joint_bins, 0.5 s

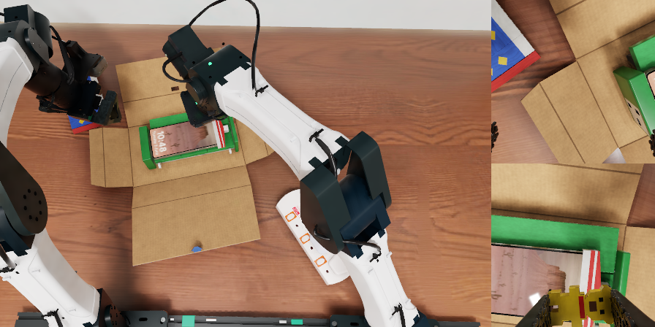R joints 41 133 123 -57 6 17, 429 90 125, 35 14 -93, 42 -91 2, 39. L joints 13 116 99 -65 11 27, 413 324 136, 18 -15 -97, -26 -96 10, 102. Camera 43 1 750, 39 1 -92, 2 -100 -1

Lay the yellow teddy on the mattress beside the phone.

135 159 167 123 140 153 61 133 155 156 145 116 89 254
